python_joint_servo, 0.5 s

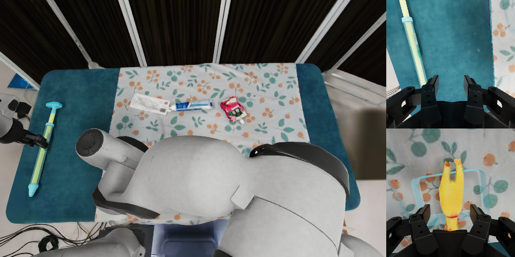R joints 37 22 23 -124 -16 144 122, 282 238 84, 2 -1 -100, -100 9 -2, 62. L joints 13 -15 28 -147 10 133 -6, 325 525 203, 0 0 -100, -11 -99 0, 40. Camera 141 -4 869, 37 1 -93, 5 -100 1
right.servo_j([0.651, 0.379, 0.398, -2.171, -0.277, 2.511, 2.124])
right.gripper.move(0.062)
left.servo_j([0.224, -0.270, 0.487, -2.572, 0.170, 2.318, -0.101])
left.gripper.move(0.040)

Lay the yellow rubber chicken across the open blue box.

right.servo_j([0.529, 0.126, 0.438, -2.218, -0.073, 2.326, 1.891])
